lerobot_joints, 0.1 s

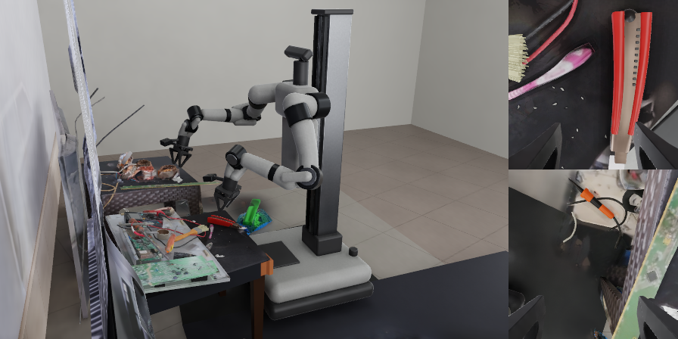R joints 7 60 16 -123 23 77 -38, 463 -391 138, 32 10 -94, 33 -95 1, 57. L joints -3 35 -36 -134 41 89 19, 377 61 95, 21 -18 -96, -73 -68 -3, 46. Torso joints 320. Base. Camera 834 1616 840, -33 -88 -34, -94 35 0
{"right_j1.pos": 7.2, "right_j2.pos": 59.6, "right_j3.pos": 16.0, "right_j4.pos": -122.9, "right_j5.pos": 23.4, "right_j6.pos": 76.8, "right_j7.pos": -38.2, "right_grip.pos": 63, "left_j1.pos": -3.3, "left_j2.pos": 34.9, "left_j3.pos": -35.9, "left_j4.pos": -133.7, "left_j5.pos": 40.7, "left_j6.pos": 89.2, "left_j7.pos": 18.7, "left_grip.pos": 51, "t1.pos": 320.0, "forward.pos": 0.0, "left.pos": 0.0, "turn_left.pos": 0.0}

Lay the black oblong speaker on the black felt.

{"right_j1.pos": 7.2, "right_j2.pos": 59.6, "right_j3.pos": 16.0, "right_j4.pos": -122.9, "right_j5.pos": 23.4, "right_j6.pos": 76.8, "right_j7.pos": -38.2, "right_grip.pos": 64, "left_j1.pos": -7.2, "left_j2.pos": 38.7, "left_j3.pos": -29.0, "left_j4.pos": -131.2, "left_j5.pos": 43.6, "left_j6.pos": 88.8, "left_j7.pos": 13.2, "left_grip.pos": 53, "t1.pos": 320.0, "forward.pos": 0.0, "left.pos": 0.0, "turn_left.pos": 0.0}
